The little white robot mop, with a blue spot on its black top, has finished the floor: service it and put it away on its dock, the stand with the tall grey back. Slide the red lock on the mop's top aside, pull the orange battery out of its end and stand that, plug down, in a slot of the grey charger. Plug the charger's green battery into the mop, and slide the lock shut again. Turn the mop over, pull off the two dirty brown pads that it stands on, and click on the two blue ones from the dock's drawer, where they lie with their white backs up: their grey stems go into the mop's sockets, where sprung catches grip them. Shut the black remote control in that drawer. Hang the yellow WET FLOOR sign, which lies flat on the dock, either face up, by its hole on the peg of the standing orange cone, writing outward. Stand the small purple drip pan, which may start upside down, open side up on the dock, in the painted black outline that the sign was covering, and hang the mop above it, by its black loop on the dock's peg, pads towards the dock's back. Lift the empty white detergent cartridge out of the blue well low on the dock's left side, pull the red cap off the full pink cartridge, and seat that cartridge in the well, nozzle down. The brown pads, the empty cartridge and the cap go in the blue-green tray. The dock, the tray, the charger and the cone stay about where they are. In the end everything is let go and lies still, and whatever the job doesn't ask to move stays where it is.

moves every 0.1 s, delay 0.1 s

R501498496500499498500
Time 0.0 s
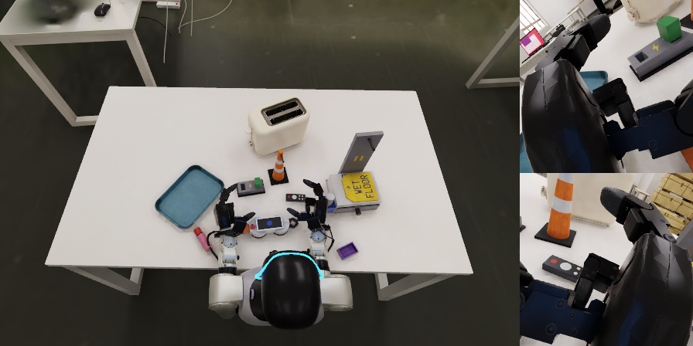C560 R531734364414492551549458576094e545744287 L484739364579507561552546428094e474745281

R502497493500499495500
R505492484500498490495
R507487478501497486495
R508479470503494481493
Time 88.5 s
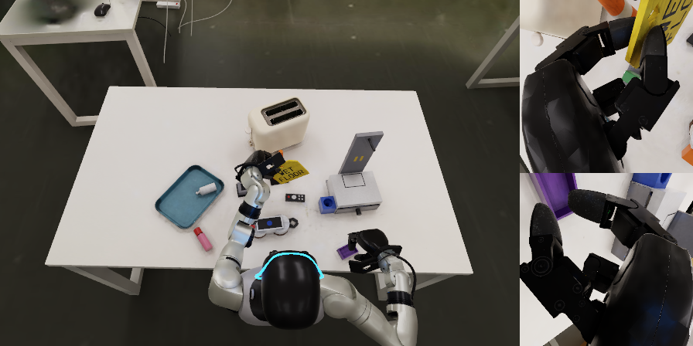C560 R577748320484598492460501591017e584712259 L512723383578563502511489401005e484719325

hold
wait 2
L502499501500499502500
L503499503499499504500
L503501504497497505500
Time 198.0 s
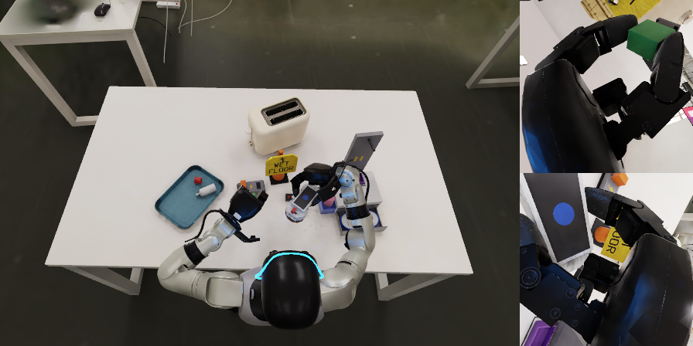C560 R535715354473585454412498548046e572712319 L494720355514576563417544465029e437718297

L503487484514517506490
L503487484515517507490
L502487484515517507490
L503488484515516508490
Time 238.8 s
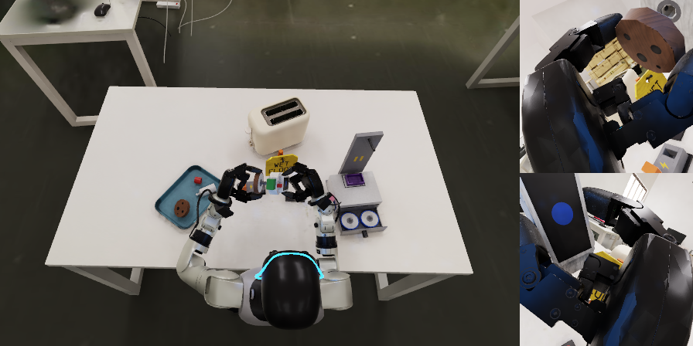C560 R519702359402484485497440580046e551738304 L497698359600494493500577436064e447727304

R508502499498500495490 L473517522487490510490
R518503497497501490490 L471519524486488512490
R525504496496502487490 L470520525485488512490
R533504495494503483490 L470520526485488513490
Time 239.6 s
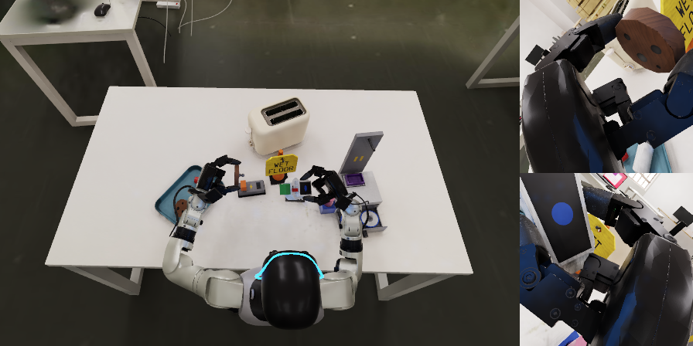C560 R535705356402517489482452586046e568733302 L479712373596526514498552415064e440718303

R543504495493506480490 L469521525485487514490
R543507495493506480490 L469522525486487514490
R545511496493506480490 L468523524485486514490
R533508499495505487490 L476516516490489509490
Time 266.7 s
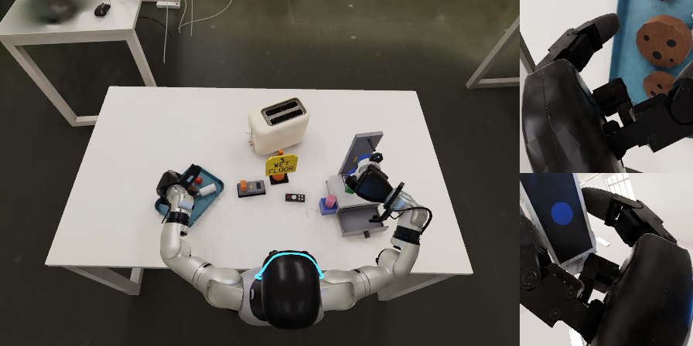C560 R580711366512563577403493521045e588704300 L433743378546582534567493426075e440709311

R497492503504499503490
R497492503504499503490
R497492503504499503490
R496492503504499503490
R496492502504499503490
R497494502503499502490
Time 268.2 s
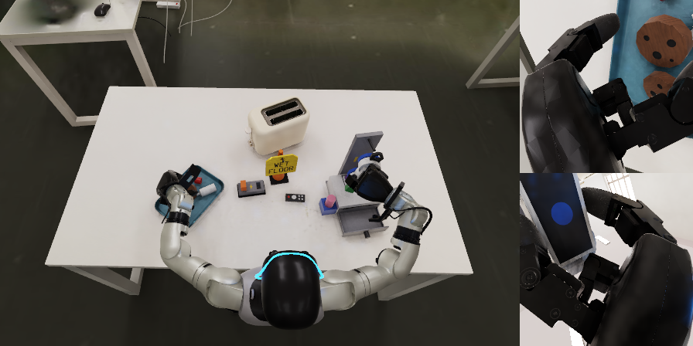C560 R580710366511562578403491521045e588704300 L433743378546582534567493426075e440709311

R498498501
R498497501
R497497501502498502490
R497497501502498502490
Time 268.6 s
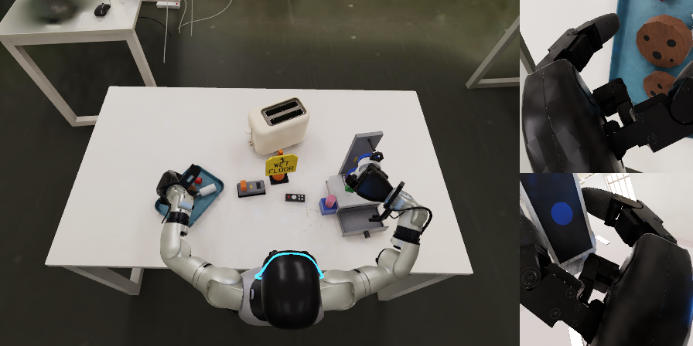C560 R580710366512562578403492521045e588704300 L433743378546582534567493426075e440709311

R498497501502499502490
R498497501
R498497501
R498496501502499502490
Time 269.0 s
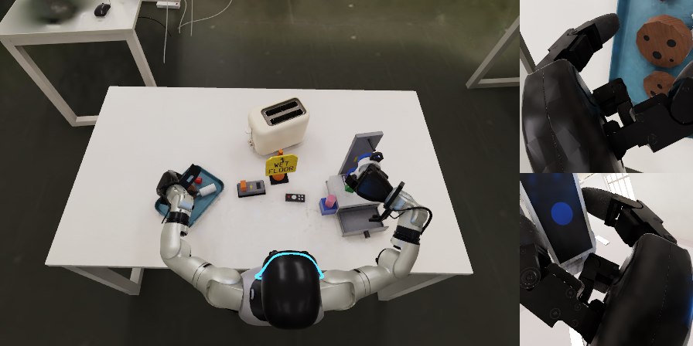C560 R580710366512562578403492521045e588704300 L433743378546582534567493426075e440709311

R497496501503499502490
R497496501503499502490
R497495503504499502490
R497493505504499502490
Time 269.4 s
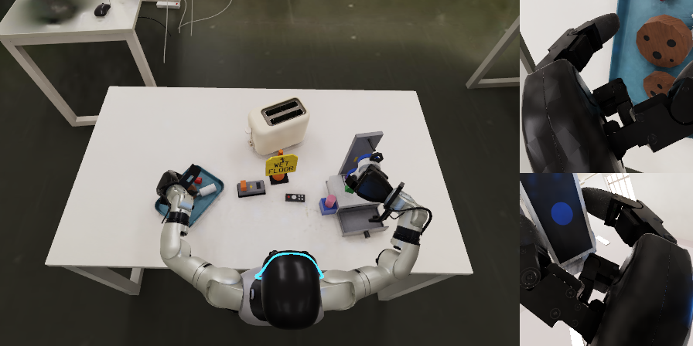C560 R580710366512562578403492521045e588704300 L433743378546582534567493426075e440709311

R497494505504499502490
R497497504503499501490
R497499505
R496499508
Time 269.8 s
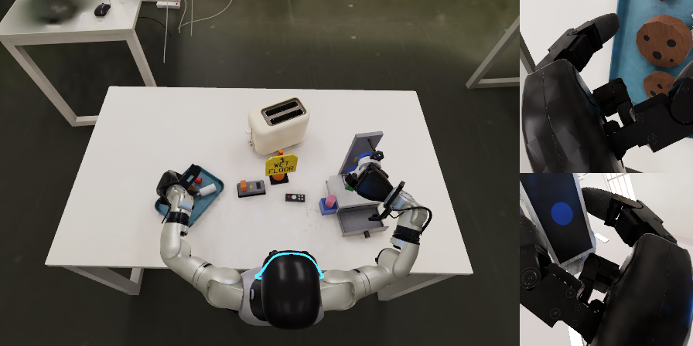C560 R580709367512560579403491521045e588704300 L433743378546582534567493426075e440709311

R496499507
R497500508
R497500508
R496498508
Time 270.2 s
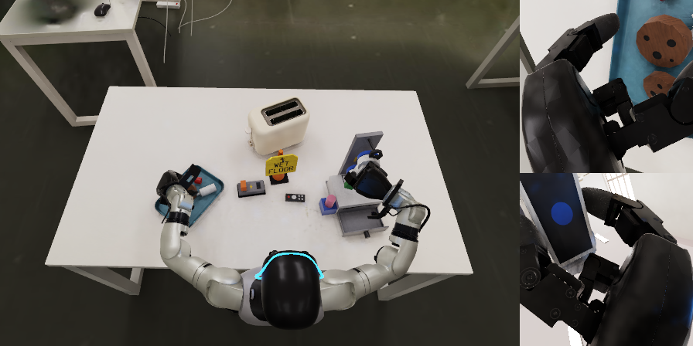C560 R580710369512560579403492521045e587703302 L433743378546582534567493426075e440709311

R496500508
R496499509
R496499508
R497500507e499494503
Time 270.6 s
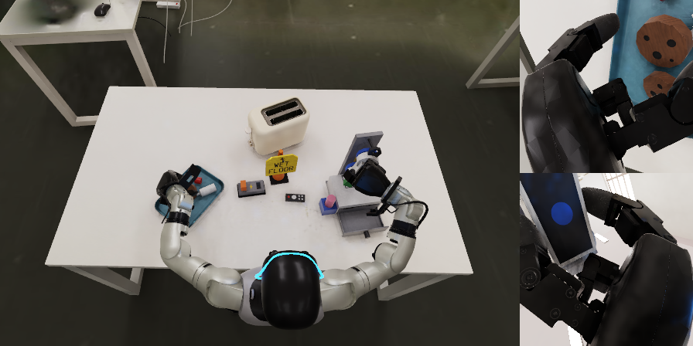C560 R579710371512560579403491521045e586703304 L433743378546582534567493426075e440709311

R496500508e499494504
R495501507501498502490
R497501507501496501490
R499503506500494499490
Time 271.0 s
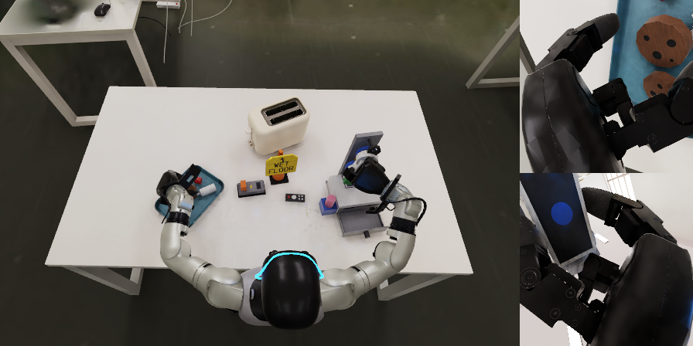C560 R579710373512560579403492521045e586701305 L433743378546582534567493426075e440709311

R501504506500492497490
R502507505499492496490
R501505504500494497490
R499503502500496499490e498494503
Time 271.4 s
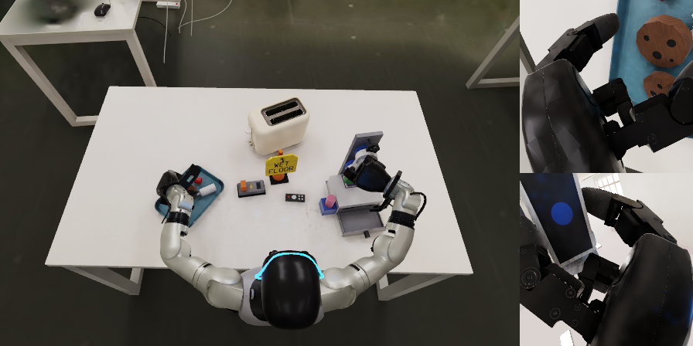C560 R580711375508560580401495513045e584698308 L433743378546582534567493426075e440709311

R498503501e500496500
R497503501
R497502501
R498502501
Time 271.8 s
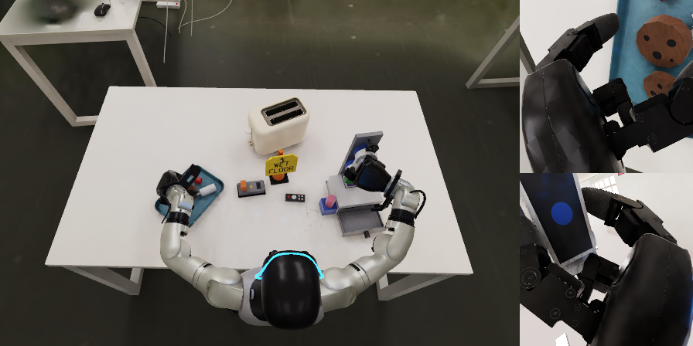C560 R580711375507560580401496511045e584697309 L433743378546582534567493426075e440709311

R498502501
R498501501
R498501501
R498502501
R498502501
R498501501
R498501501
R498501501
R498501501
R498502501
R498501500
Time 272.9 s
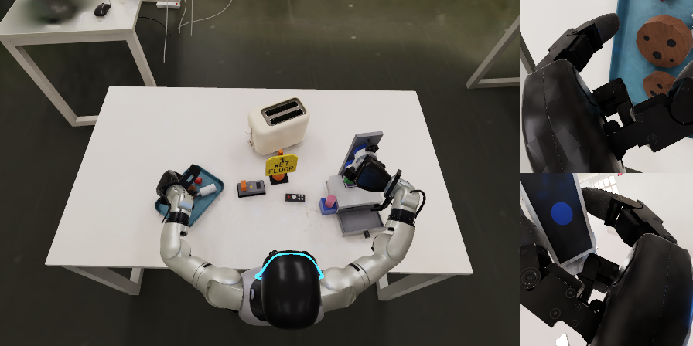C560 R580711375507560580401496511045e584696309 L433743378546582534567493426075e440709311

hold
hold
hold
hold
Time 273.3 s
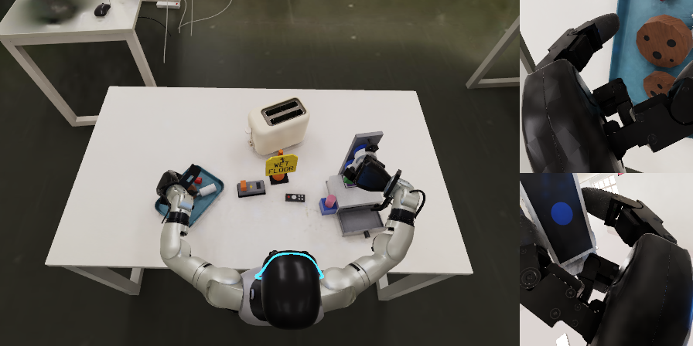C560 R580711375507560580401496511045e584696309 L433743378546582534567493426075e440709311

hold
hold
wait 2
R500500500500500500523
R500500500500500500523
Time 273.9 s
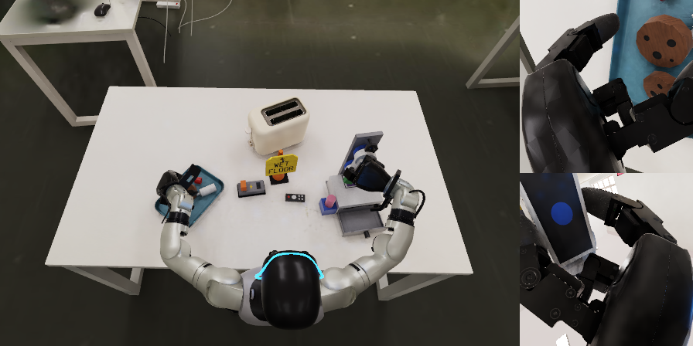C560 R580712375506560580401496511045e584697309 L433743378546582534567493426076e440709311

R500499498500500500519
R500499496500500500512
R499496491500500500509
R499494487500500500507e509494484
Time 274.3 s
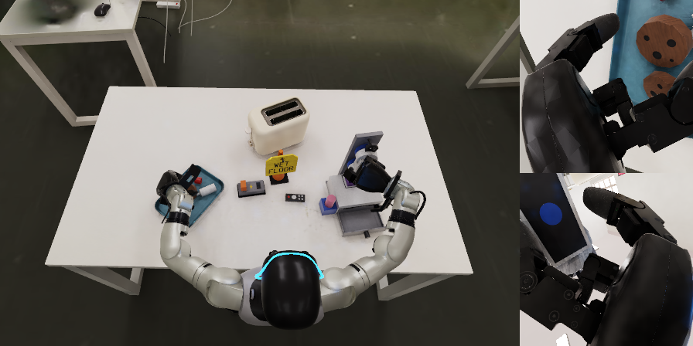C560 R580712374507560580401496512056e585697307 L433743378546582534567493426076e440709311

R498491482501499501506e511493477
R498491478501500501505
R490496480497501504500
R487493483497504506500
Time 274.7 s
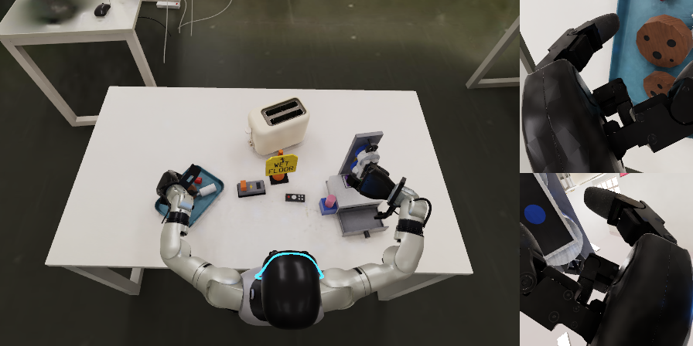C560 R581710367509561578401497513057e588695300 L433743378546582534567493426076e440709311

R481490492496509510500
R478492498494512511500
R476491504493515513500
R477492505492516514500
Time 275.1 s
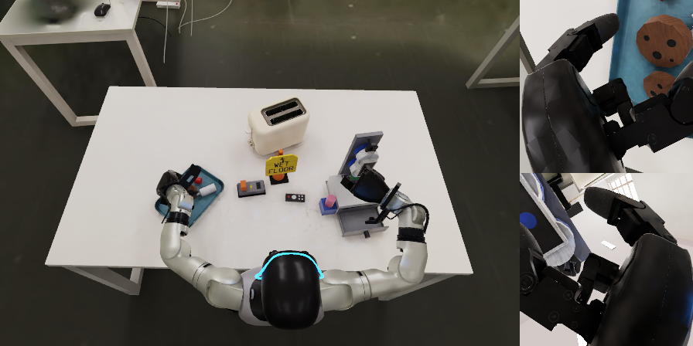C560 R576710364512568572404490525057e590695295 L433743378546582534567493426076e440709311

R478495506491517515500
R478497506490517515500
R478497505490517514496
R479498505490518514500
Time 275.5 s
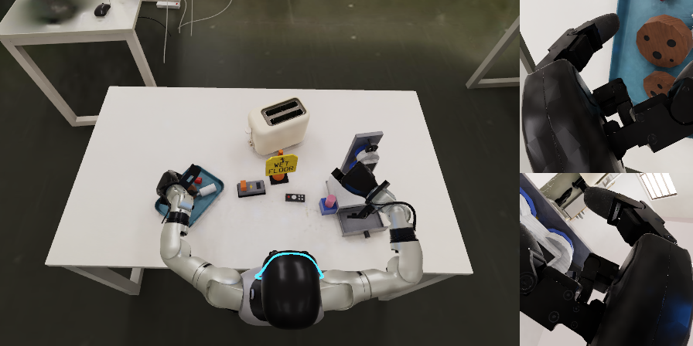C560 R568709366514579560413480546057e590697296 L433743378546582534567493426076e440709311

R479498505490518514500
R480498506490518514500
R480503506489518513500
R481508506489518513500
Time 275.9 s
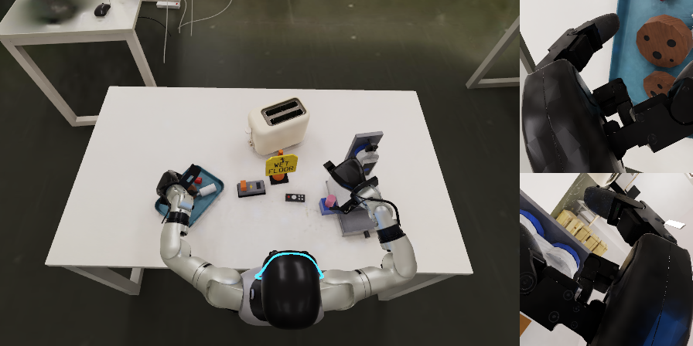C560 R560708367512588547428475565057e589700299 L433743378546582534567493426076e440709311

R481518505489518513500
R482525505489519512500
R483529506490519511500
R482531507491518510500
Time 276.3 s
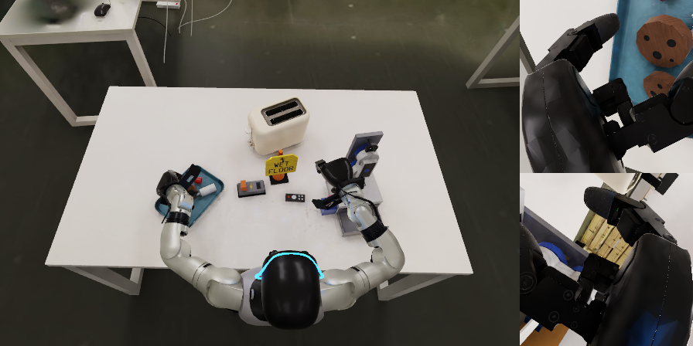C560 R552716369504595530447476581057e585707306 L433743378546582534567493426076e440709311

R484532507492519510500
R483533507491518510500
R491519506495513506500
R492520506495513505495
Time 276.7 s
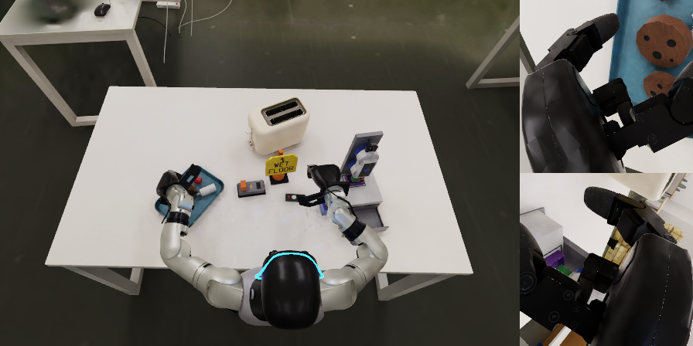C560 R544728370495598517467483593057e578715311 L433743378546582534567493426076e440709311

R488524507494515507495
R489519506496511506500
R491518506496512505500
R491518506496511505500
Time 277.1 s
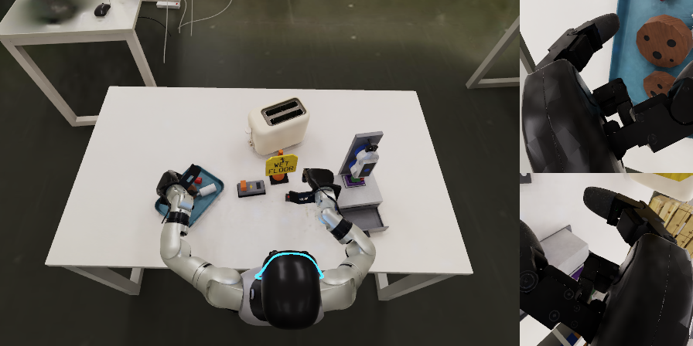C560 R540736371488599508482489598055e572719314 L433743378546582534567493426076e440709311

R488520505496511505500
R492516506497510504500
R493513505498508503500
R494511504499506502500
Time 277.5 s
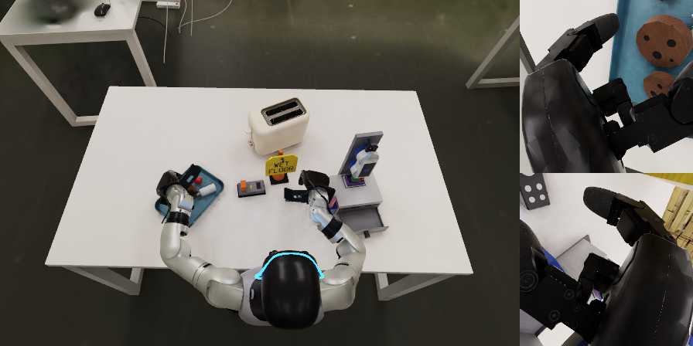C560 R536743372481598503495496600054e566723316 L433743378546582534567493426076e440709311

R495509503499505501500
R495507503500504501500
R495504503500503501500
R495503503500502501495
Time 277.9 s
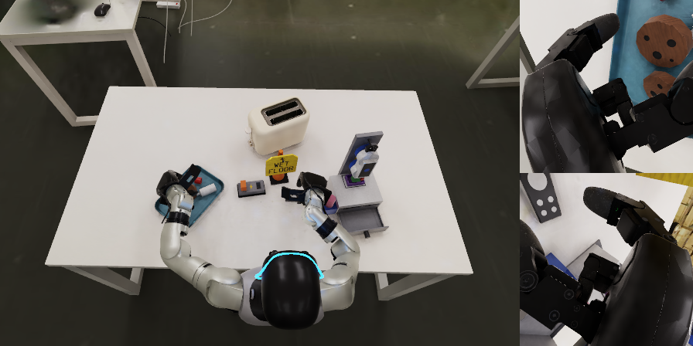C560 R535747373478598501501500600054e563724316 L433743378546582534567493426076e440709311

R495504503500503501495
R494504503501503501500
R496501503
R498499503
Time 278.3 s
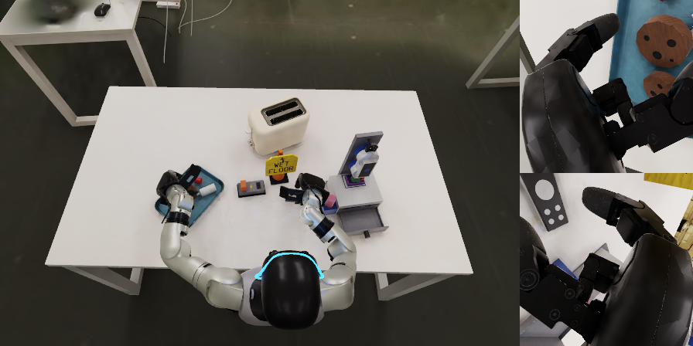C560 R533749373475597499505502600051e561725317 L433743378546582534567493426076e440709311

R498498502
R497497502
R497497502
R497497502
R497497502
R497497502
R497497502
